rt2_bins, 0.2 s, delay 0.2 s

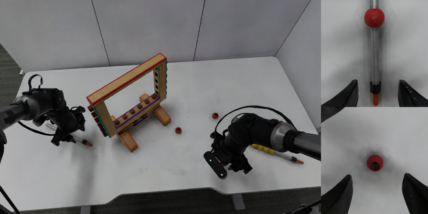R 200 -198 60, 1 0 -100, 84 55 1, 53. L 322 296 51, 1 1 -100, 88 -47 0, 42. Camera -3 8 704, 54 -2 -84, -5 -100 -1

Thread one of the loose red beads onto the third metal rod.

0 128 128 129 128 128 128 118 128 128 128 128 128 128 151
